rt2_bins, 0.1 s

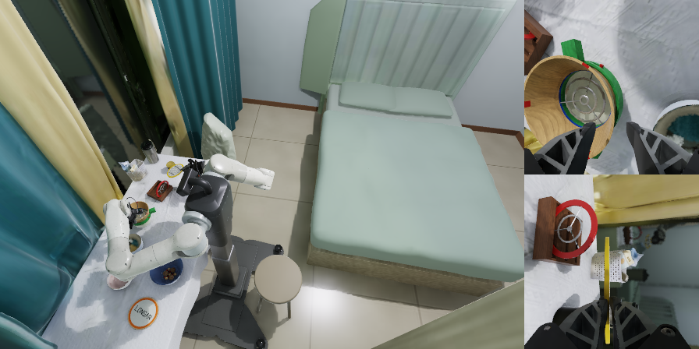R 302 -373 180, 95 6 -31, 32 -4 95, 4. L 462 3 157, 13 -29 -95, -40 86 -31, 29. Camera -374 658 1519, 10 -62 -78, -99 -16 0

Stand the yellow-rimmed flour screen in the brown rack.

0 133 127 130 125 129 126 255 128 128 128 128 128 128 162
